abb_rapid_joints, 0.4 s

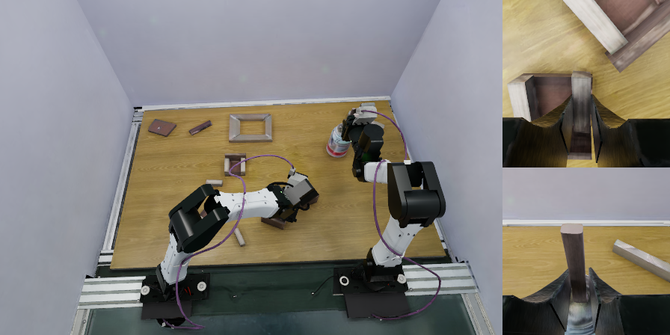R joints 0 103 48 53 -2 1, 513 -300 169, 100 3 -5, 3 -100 0, 17. L joints -65 115 77 -28 -20 -34, 230 -63 30, 47 -19 -86, -41 -91 -3, 17. Camera -171 49 970, 53 0 -85, -4 -100 -2
T_ROB_R: MoveAbsJ [-0.1,103.1,47.9,53.5,-2.4,0.8], vmax, fine, tool0;
T_ROB_R: g_MoveTo 17.3;
T_ROB_L: MoveAbsJ [-64.6,115.1,76.7,-27.9,-20.4,-33.9], vmax, fine, tool0;
T_ROB_L: g_MoveTo 16.8;

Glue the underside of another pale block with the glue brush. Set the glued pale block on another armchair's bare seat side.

T_ROB_R: MoveAbsJ [0.2,104.5,48.1,54.8,-2.7,0.8], vmax, fine, tool0;
T_ROB_R: g_MoveTo 0.0;
T_ROB_L: MoveAbsJ [-64.8,113.9,76.0,-27.6,-20.0,-34.2], vmax, fine, tool0;
T_ROB_L: g_MoveTo 0.0;
